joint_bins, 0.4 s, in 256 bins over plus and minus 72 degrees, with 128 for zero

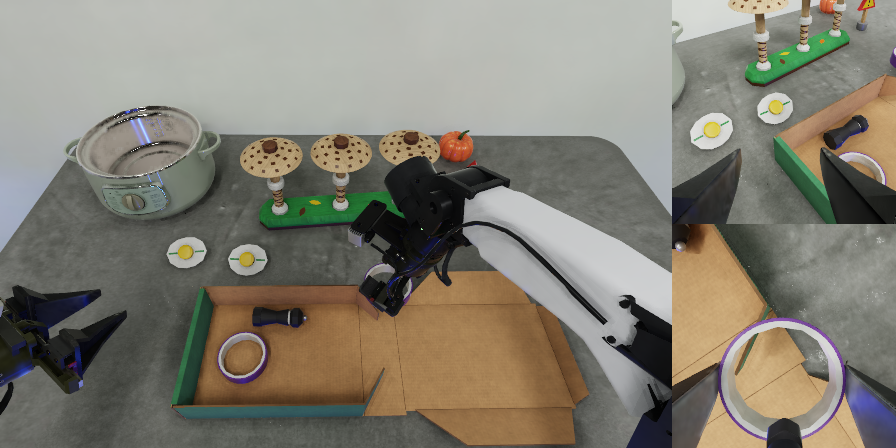R joints 23 110 93 -56 -8 -32, 389 -116 93, 16 24 -96, 82 -57 -1, 76. L joints 13 52 34 -15 42 25, 297 248 186, 74 -52 -42, -57 -82 0, 49. Camera 73 -34 605, 65 0 -76, 0 -100 0

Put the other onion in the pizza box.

150 131 132 122 124 107 201 128 128 128 128 128 128 143
